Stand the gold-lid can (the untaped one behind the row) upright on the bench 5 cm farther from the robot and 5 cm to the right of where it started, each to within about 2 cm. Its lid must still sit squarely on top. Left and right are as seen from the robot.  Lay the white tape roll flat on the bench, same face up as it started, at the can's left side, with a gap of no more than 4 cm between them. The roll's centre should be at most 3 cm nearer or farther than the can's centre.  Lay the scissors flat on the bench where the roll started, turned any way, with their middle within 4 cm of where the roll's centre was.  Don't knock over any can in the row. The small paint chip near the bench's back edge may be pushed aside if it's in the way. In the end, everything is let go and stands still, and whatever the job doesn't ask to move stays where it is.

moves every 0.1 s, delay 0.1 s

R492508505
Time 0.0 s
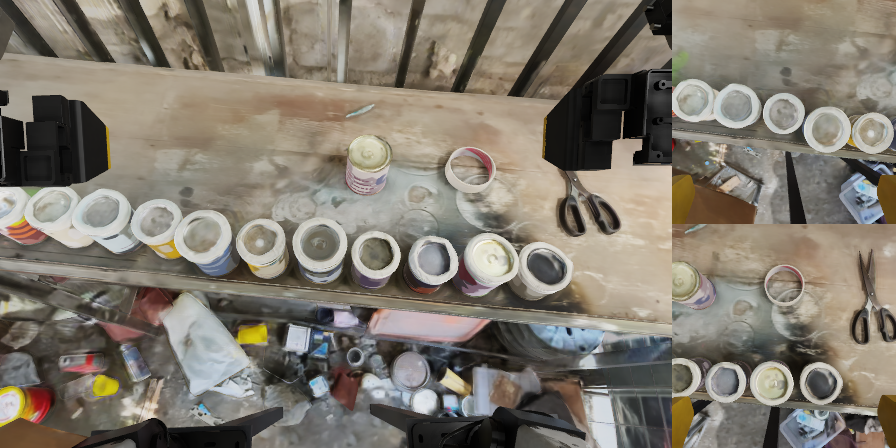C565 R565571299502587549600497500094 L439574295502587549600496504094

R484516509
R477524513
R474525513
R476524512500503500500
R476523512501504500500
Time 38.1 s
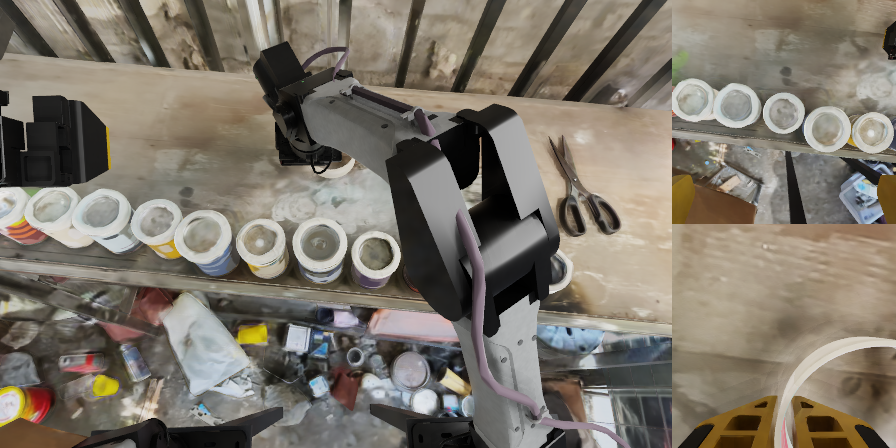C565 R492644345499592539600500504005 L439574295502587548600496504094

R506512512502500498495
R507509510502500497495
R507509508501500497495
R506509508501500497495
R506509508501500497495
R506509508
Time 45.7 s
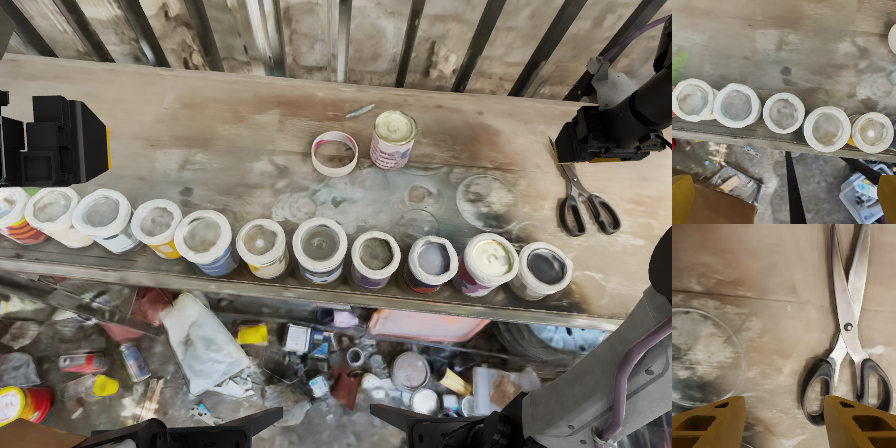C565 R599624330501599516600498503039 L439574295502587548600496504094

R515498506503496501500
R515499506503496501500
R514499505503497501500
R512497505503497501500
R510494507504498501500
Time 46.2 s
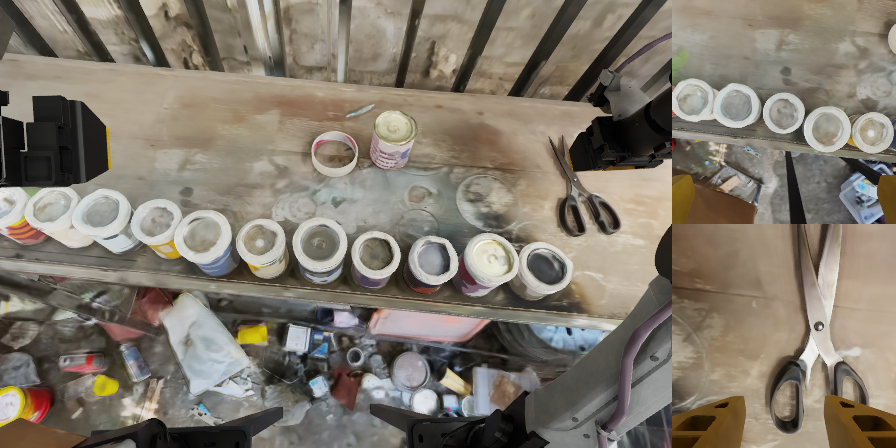C565 R606628329501599514600498505039 L439574295502587548600496504094

R508493507504498501500
R508494506504498501500
R508494506504498501500
R508495506504498501500
R506493507504498501500
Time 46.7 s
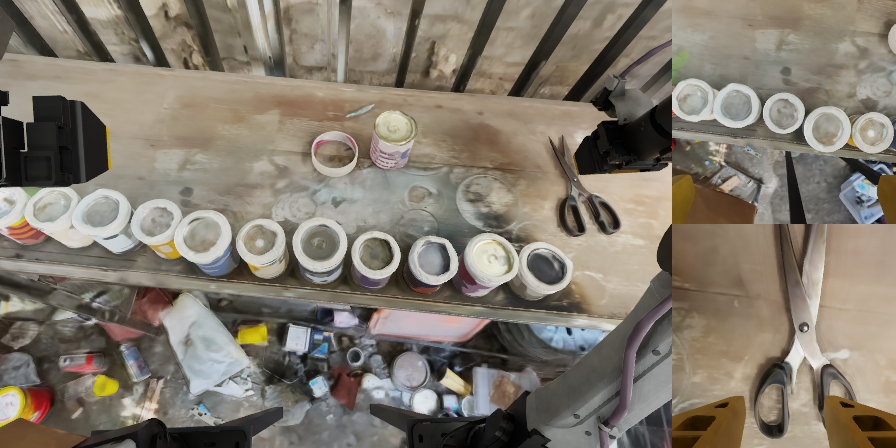C565 R609630329501599513600498506039 L439574295502587548600496504094

R503491507504498501500
R502489507505498501500
R501489507505499501500
R501490506504499501500
R501489506504499501500
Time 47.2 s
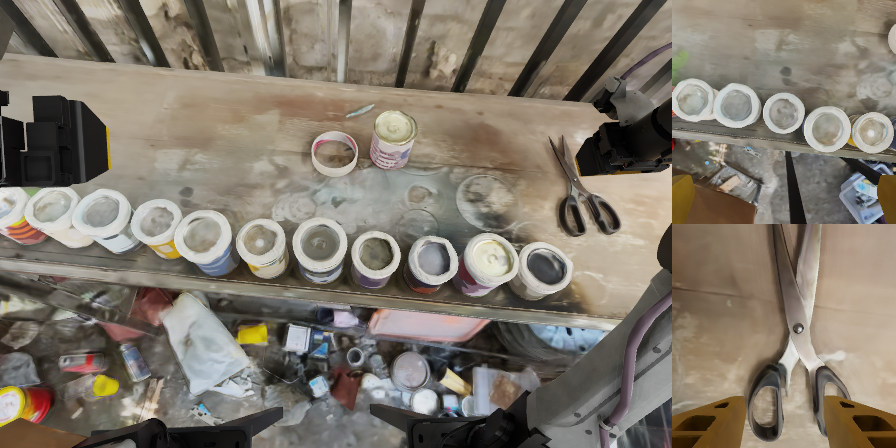C565 R610631329501599513600498506039 L439574295502587548600496504094

R501491506504499501500
R500494503502499501500
R499497501
R499498501
hold
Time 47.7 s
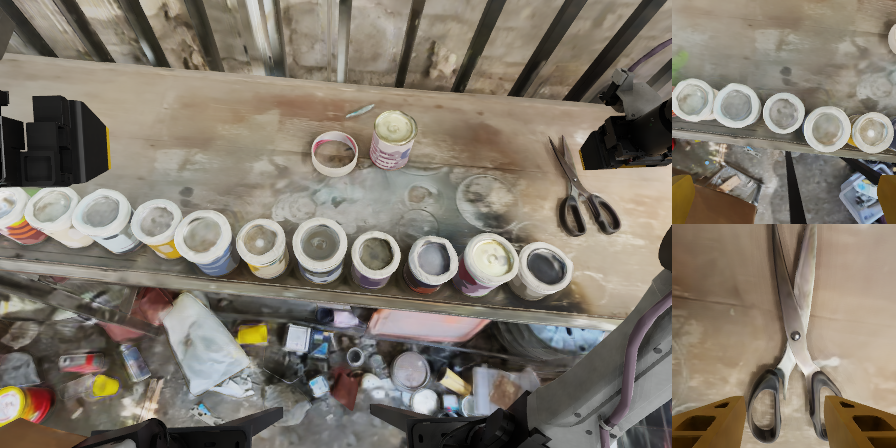C565 R611628331500599516600499507039 L439574295502587548600496504094

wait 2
R502514502
R504527504
R505537503
R500537495496500503500
R497535493496500503500
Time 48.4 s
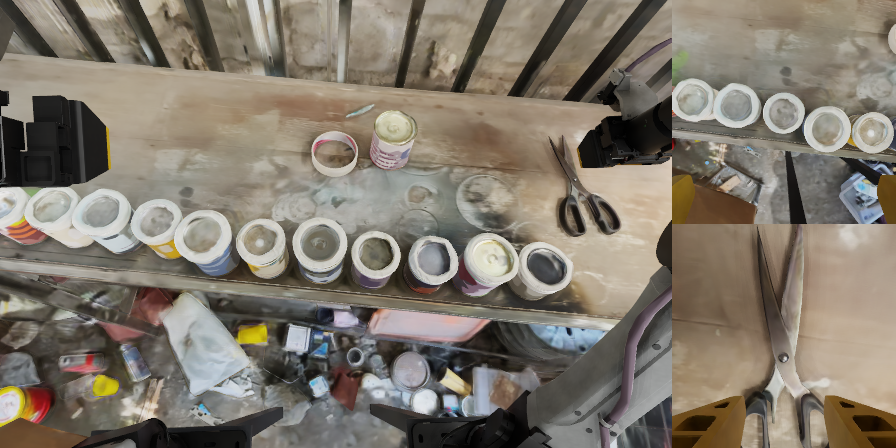C565 R613633334501598520600497507039 L439574295502587548600496504094

R497530496497500502500
R496528497497500502500
R495528496497500502500
R495526495497500502500
R494523495497500502500
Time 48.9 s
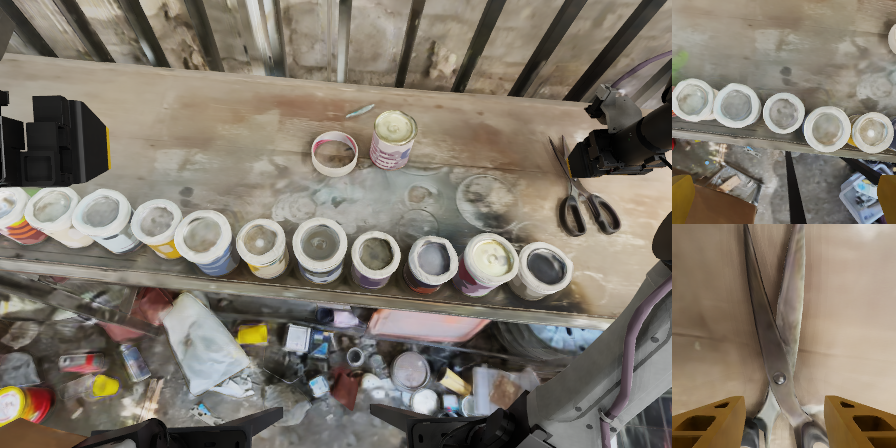C565 R613639335501598519600498507039 L439574295502587548600496504094

R494522495497500502500
R494522495497500502500
R493523495496500502500
R493521495496500502500
R493518495497500502500
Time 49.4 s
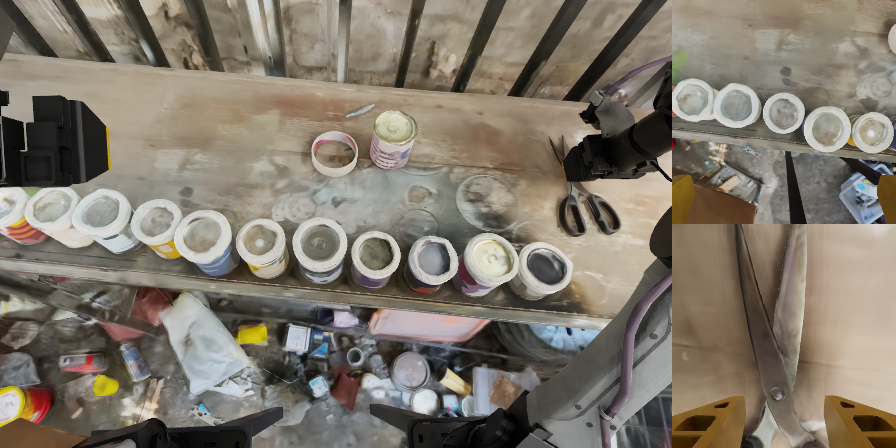C565 R614644335501598519600498507039 L439574295502587548600496504094

R494515495
R494513494
R493513494497500502500
R493512494497500501500
R495509496
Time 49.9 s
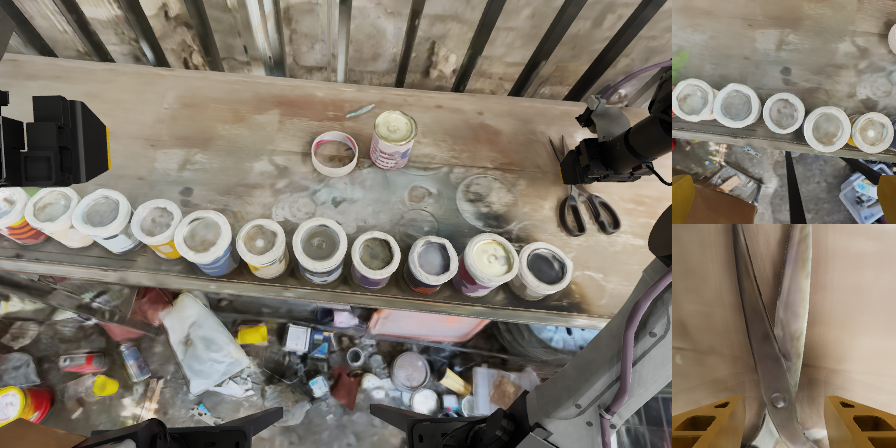C565 R613646335500598518600499507039 L439574295502587548600496504094

R497506497
R499503499
R499502499
hold
hold
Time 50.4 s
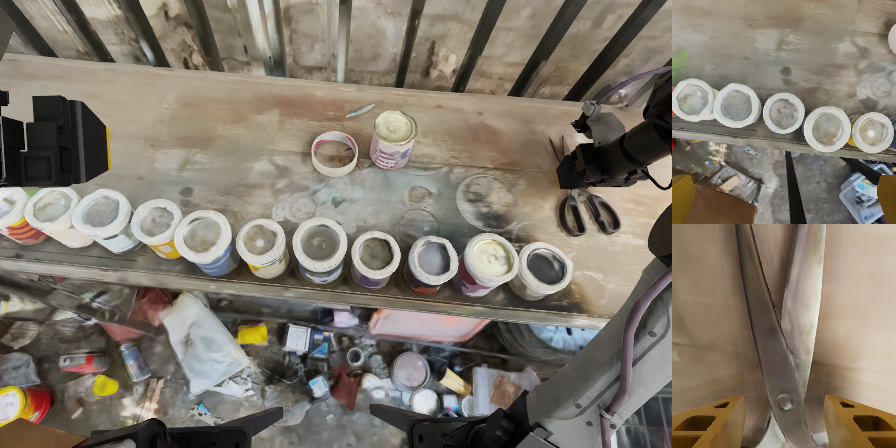C565 R612647334499599517600499507039 L439574295502587548600496504094

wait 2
R500500500500500500461
R500500500500500500461
R500500500500500500483
R500500499500500500485
R500500499500500500485
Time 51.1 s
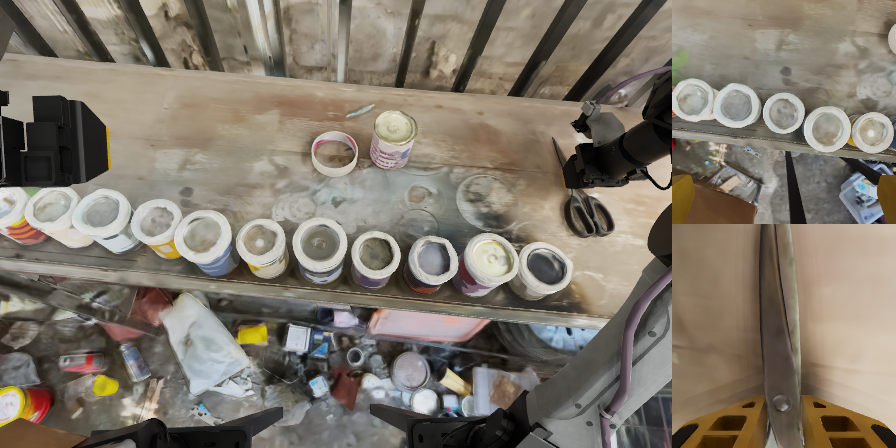C565 R612648334500599517600499507016 L439574295502587548600496504094

R500500499499500500485
R500480499
R500460500
R502461504
R508467513506500496490
R507474512507500496490
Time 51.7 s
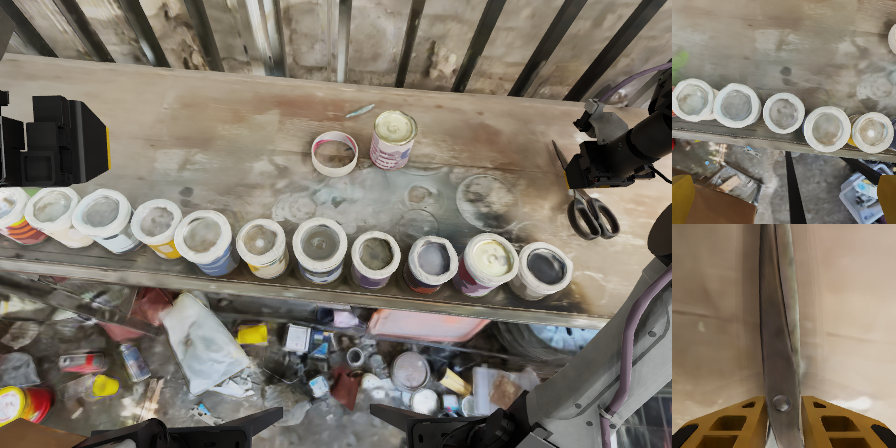C565 R611644331496599511600503507016 L439574295502587548600496504094

R506477510506500497490
R506477510506500497490
R506477510506500497490
R505479508505500497490
R504483505504500498490
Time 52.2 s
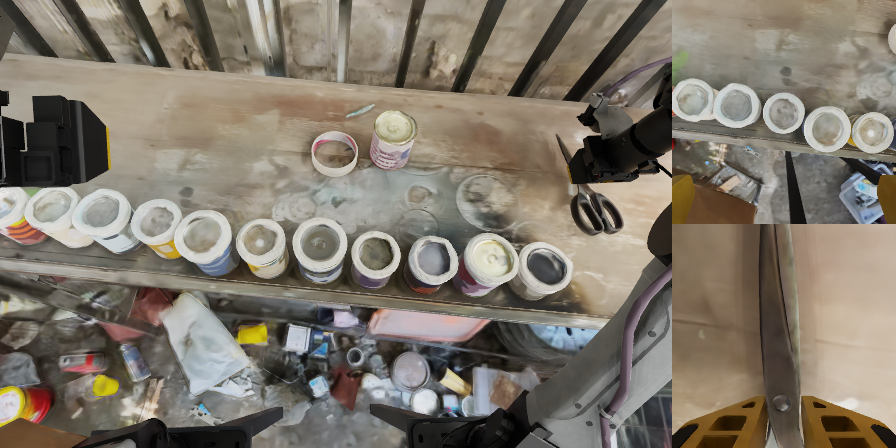C565 R612642333497599514600502507016 L439574295502587548600496504094

R502485504503500498490
R502488503503500498490
R501493501
R500498499
hold
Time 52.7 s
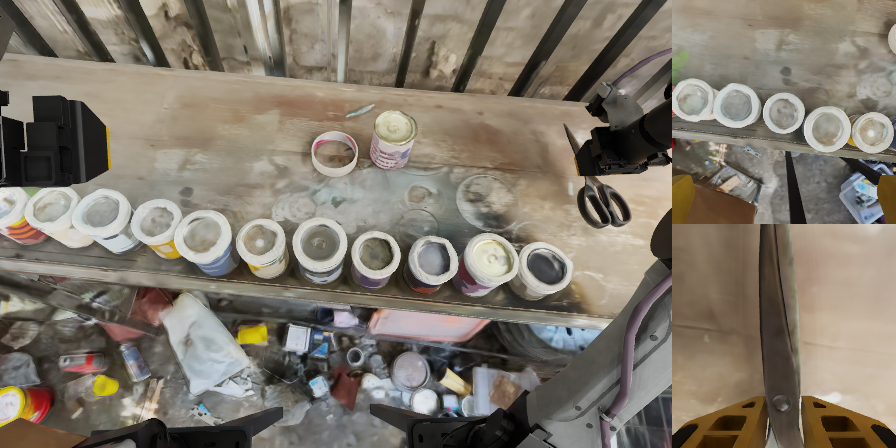C565 R613638334500599517600499507016 L439574295502587548600496504094

R499501498
R499501498
R499501498
R499502498
R499503498
R499504498
R499503498
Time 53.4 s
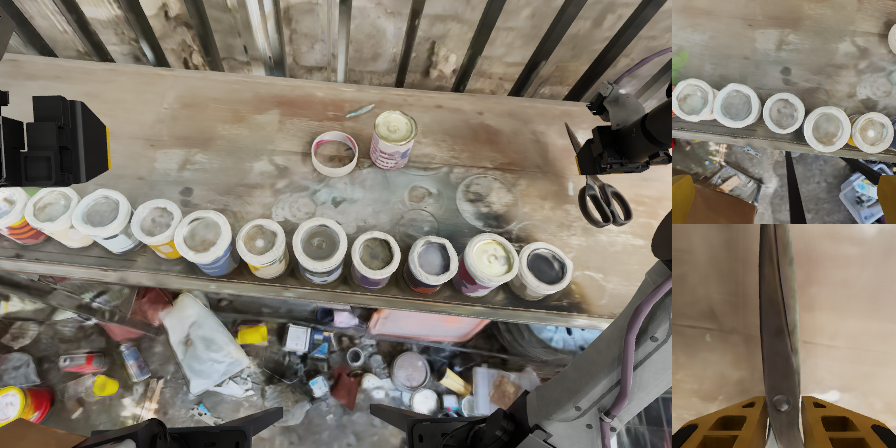C565 R613637334500598518600499507016 L439574295502587548600496504094

R500502499
hold
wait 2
R489501501
R477501502
R464500503
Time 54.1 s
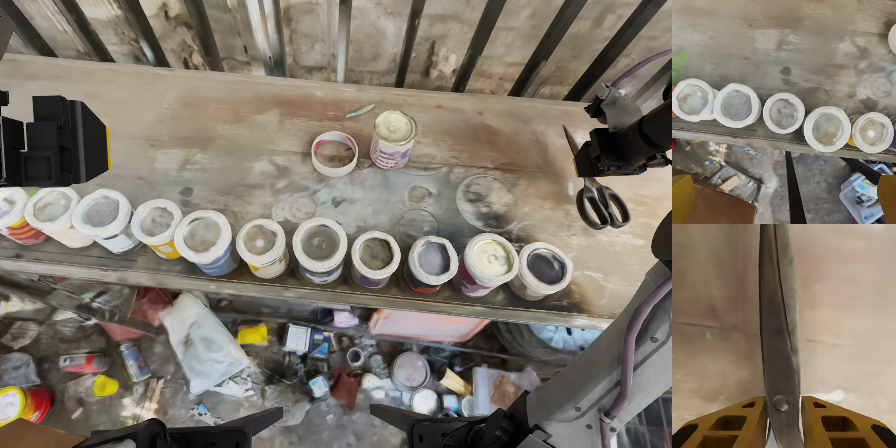C565 R611638333500599517600499507016 L439574295502587548600496504094

R457497505
R461497505
R462498504
R463499503500503500490
R463500502499503501490
